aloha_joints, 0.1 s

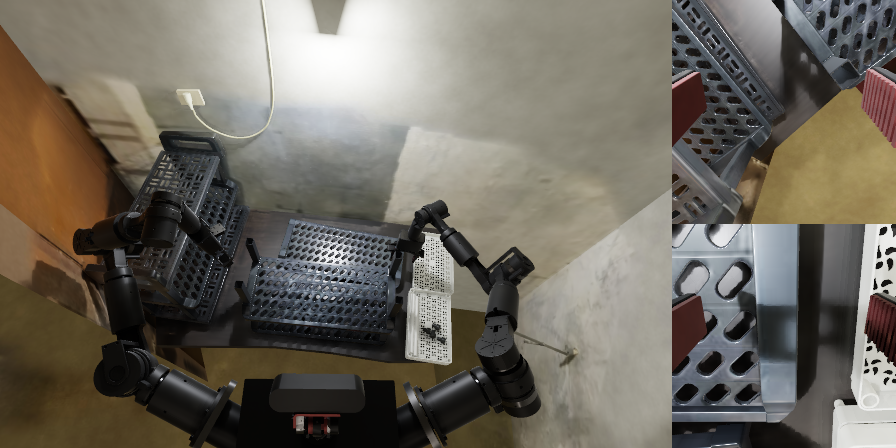R joints -46 54 62 -64 58 86 41, 580 -337 85, 4 0 -100, -20 -98 -1, 86. L joints -11 42 -47 -105 -107 122 -46, 380 311 511, 16 -3 -99, -70 -71 -9, 86. Camera -93 -11 1461, 52 -2 -85, 0 -100 3
[-0.188, 0.732, -0.826, -1.839, -1.872, 2.121, -0.808, 1.00, -0.807, 0.943, 1.074, -1.122, 1.014, 1.501, 0.708, 1.00]

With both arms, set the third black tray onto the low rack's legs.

[-0.294, 0.769, -0.616, -1.787, -1.900, 1.998, -0.858, 1.00, -0.807, 0.943, 1.074, -1.122, 1.013, 1.501, 0.708, 1.00]
